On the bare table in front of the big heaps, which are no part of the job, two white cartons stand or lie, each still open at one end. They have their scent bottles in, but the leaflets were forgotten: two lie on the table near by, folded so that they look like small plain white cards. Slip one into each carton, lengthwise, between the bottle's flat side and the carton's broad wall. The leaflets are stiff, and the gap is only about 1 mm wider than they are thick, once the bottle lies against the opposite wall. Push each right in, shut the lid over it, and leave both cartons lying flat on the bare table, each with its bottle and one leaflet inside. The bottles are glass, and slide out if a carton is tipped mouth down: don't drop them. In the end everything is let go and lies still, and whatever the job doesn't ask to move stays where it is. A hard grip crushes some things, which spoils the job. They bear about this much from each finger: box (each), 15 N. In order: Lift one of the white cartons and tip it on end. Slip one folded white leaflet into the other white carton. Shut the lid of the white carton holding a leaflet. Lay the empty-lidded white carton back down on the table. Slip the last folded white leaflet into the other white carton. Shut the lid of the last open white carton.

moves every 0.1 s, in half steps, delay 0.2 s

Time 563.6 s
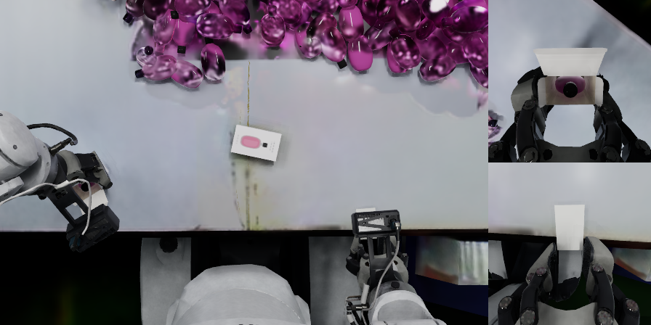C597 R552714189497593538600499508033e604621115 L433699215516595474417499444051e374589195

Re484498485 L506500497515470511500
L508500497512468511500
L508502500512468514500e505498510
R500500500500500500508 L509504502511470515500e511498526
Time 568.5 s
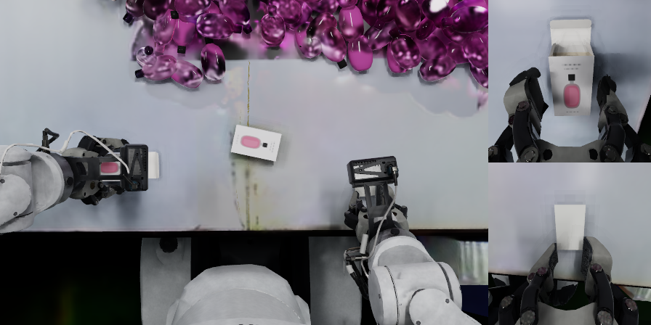C597 R549710210495593536599500515030e599639126 L443709221538592501501500400066e373592193

R434480521503462500500 L481504496499500466500
R434482515503462500500e488532543 L481504496499500466500e495520485
R429484500501462501500 L481506494497498465500e500524492
R429486491501464501500 L484504496499498466500
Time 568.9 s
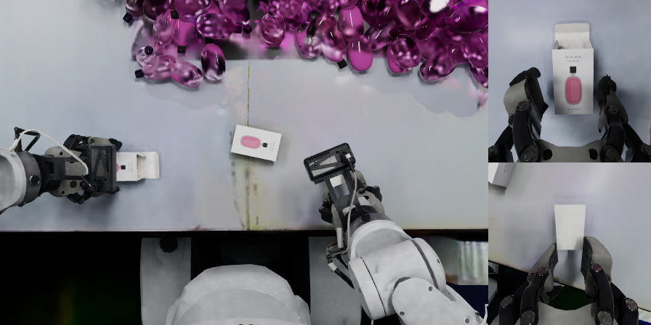C597 R535706215485593534591500542030e599646136 L441708221563578501501500400066e371593188

R454492490501478501500 L487508496499500483500
R457494493501478501500 L489506498499500480500
R444494487500468500500 L494498497500500467500
R436494495501464501500 L486508495499500466500
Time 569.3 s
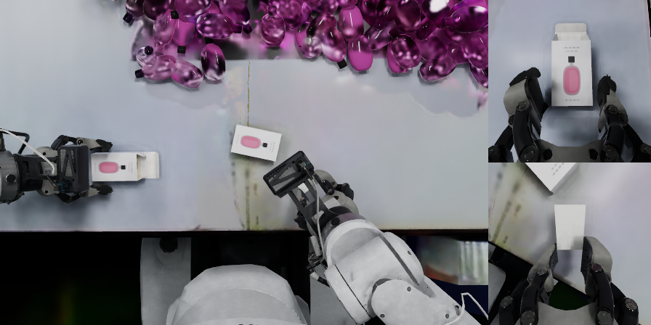C597 R525704214478593531581500559030e596650142 L439708221576565501502499400066e371597188

R437496510501462501500 L484508494499502466500
R437498518500462500500 L488510495499500483500
R436496522501464501500 L493512496
R433498522501464501500
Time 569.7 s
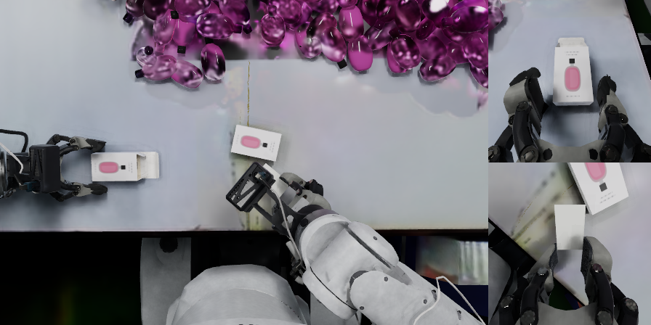C597 R511703213470593522560500580030e591656151 L438707221591541501501500400066e375606194

R433500520500464500500e466518581
R433500520501462501500e468512585
R434500524503462500500
R434500521501464499500
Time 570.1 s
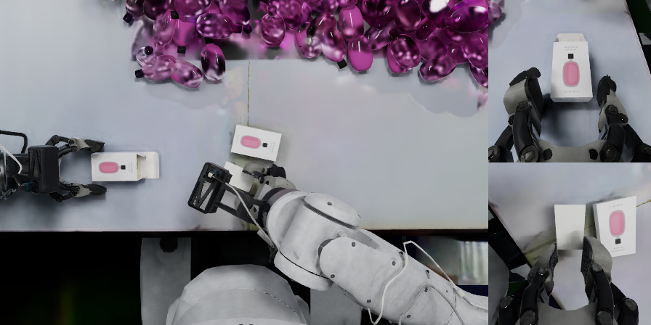C597 R497704216465593513536501593030e583660164 L437708221591541501502499400066e376607194

R434500518503462500500
R438502517503464500500e471488587
R444504514500466500500e478480591
R472502515501480499500
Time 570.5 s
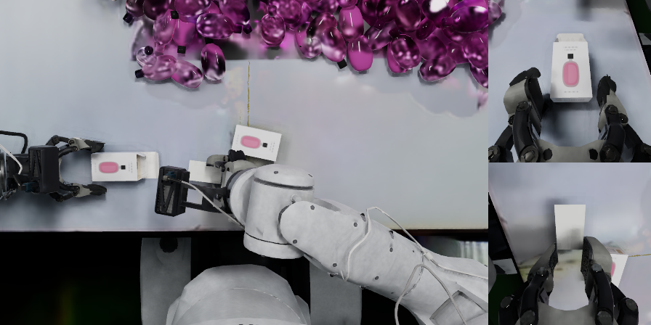C597 R483704218462593503509500600030e574662178 L437708221591541501502499400066e376607194

R474506511
R468510503e484490535
R466508501e489486541
R485504508
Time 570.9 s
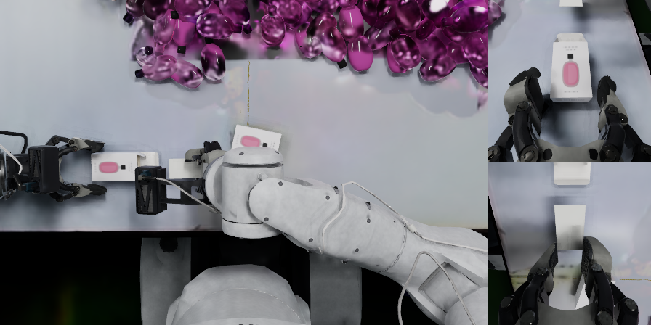C597 R476705220462593499498501600030e570659189 L437708221591541501502499400066e376607194

R485504502
R483506498
R483506498e498486531
R486506501e504480539
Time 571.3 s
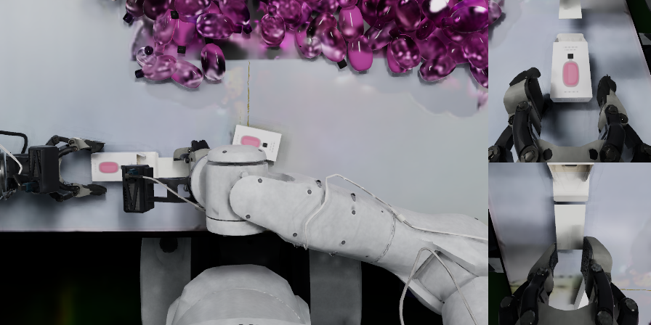C597 R472706221463593499497500600030e568658194 L437708221591541501502499400066e376607194

R495506506
R494508503
R492506500
R489504500e498486526
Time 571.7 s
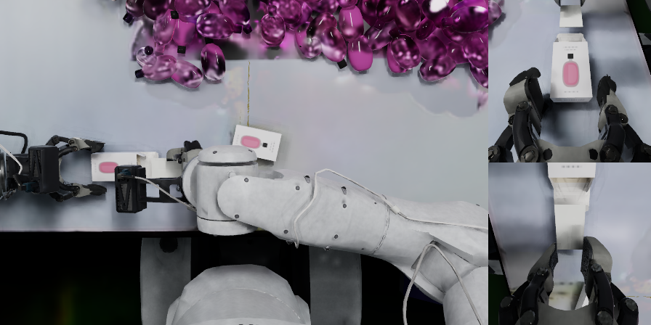C597 R469707221462593499497500600030e568655198 L437708221591541501502499400066e376607194

R493502502e503482530
R500502506
R503502503
R503502500
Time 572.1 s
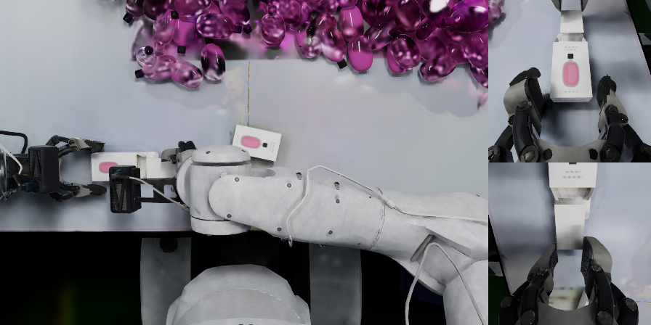C597 R467708221462593499497500600030e567654201 L437708221591541501502499400066e376607194

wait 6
L501500499500502500495
L503500500500502500495
L501498499500500500494
L500498500500500500494
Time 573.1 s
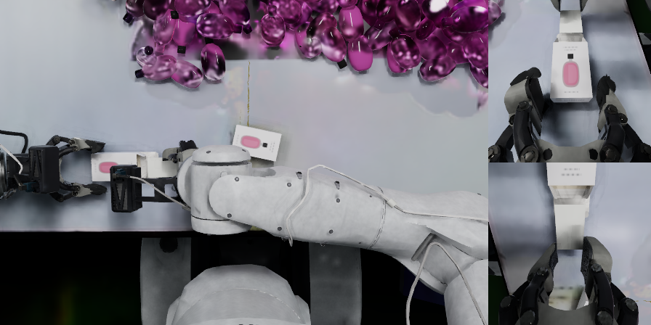C597 R467708221462593499497500600030e567654202 L437708221591541501501499400063e376607194

L500498500500500500494
L500500500500500500494
L501500499499500499494
L501500499499500499494
